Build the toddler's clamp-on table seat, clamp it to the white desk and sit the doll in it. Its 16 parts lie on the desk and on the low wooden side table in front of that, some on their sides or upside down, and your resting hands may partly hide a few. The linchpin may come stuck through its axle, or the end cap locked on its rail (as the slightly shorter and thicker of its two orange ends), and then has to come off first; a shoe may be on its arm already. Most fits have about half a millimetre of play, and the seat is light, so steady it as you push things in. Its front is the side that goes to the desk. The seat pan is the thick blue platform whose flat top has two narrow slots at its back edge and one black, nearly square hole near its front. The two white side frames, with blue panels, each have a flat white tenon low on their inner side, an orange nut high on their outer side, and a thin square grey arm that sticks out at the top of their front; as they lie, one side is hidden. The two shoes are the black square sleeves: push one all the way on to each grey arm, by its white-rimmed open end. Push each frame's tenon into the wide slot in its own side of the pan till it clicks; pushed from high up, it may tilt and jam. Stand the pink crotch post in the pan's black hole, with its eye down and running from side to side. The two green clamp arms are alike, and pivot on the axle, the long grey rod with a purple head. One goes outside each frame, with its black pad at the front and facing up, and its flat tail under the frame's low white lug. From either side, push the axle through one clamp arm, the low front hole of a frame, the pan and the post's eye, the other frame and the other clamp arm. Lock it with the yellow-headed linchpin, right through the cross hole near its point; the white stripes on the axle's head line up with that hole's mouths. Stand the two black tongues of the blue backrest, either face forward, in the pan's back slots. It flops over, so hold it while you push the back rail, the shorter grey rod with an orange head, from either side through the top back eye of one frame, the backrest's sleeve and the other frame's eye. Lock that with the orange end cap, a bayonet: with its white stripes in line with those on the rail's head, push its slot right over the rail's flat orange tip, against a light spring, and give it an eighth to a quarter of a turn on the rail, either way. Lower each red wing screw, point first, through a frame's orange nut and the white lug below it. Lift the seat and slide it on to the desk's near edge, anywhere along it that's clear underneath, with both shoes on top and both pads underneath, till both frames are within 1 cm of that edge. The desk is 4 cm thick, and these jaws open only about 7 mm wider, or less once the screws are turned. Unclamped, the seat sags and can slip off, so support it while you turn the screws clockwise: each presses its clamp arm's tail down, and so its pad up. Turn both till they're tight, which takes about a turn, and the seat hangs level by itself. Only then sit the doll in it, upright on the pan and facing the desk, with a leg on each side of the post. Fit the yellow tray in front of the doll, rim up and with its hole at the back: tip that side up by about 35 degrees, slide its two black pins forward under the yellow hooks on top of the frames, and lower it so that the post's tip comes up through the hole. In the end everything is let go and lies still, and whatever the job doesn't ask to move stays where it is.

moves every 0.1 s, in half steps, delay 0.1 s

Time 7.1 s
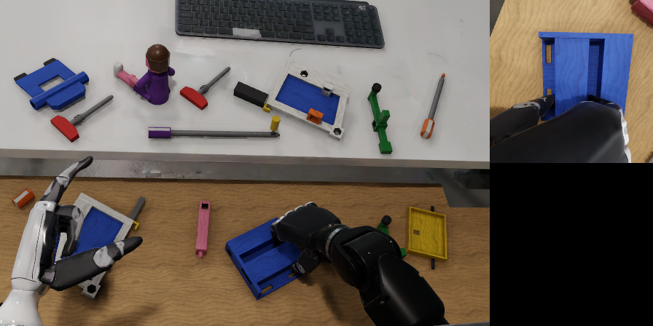C554 R540706352486598490446500584042e589662282 L476638332583484554444479580093e465660230

R498498502500500502460
R500500500500500502468
R500500500500500500468
R500500500500500500468
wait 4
R502482502
R504464502
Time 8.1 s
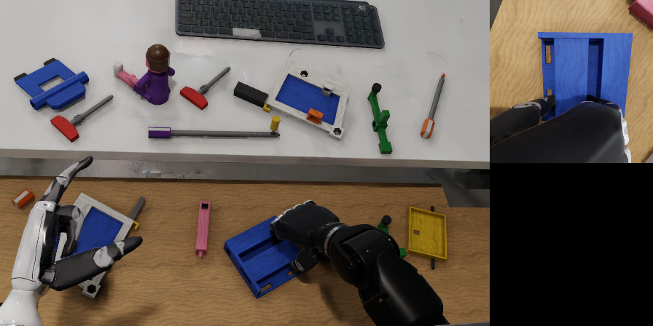C554 R540706352486598490446500584037e589661282 L476638332583484554444479580093e465660230

R504452504
R502448506
R502468504
R500486504
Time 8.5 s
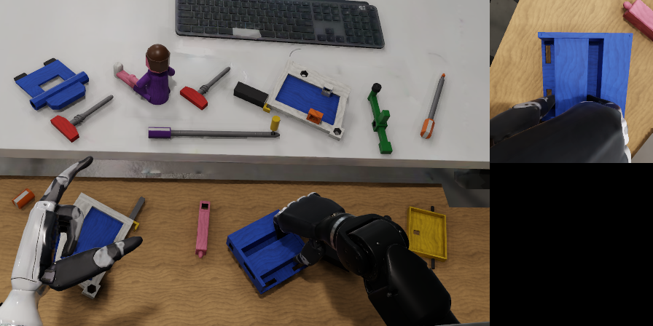C554 R540699352486599490445501583037e590661283 L476638332583484554444479580093e465660230

R502496502
hold
hold
hold
hold
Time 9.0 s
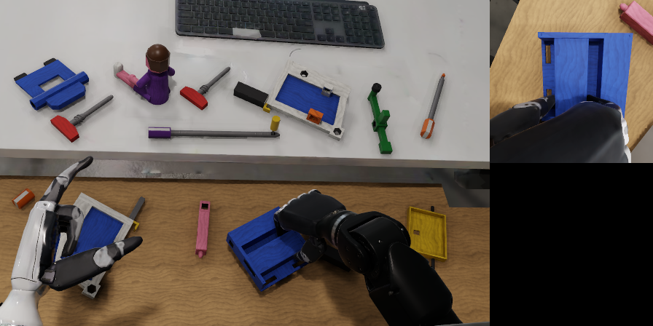C554 R540698353486599490445501583037e590661284 L476638332583484554444479580093e465660230

hold
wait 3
R497474486495504510490 L513508513505500510474
R492448469488506521490 L524514526511502521474
R492448471490506521490 L526510528511502517490
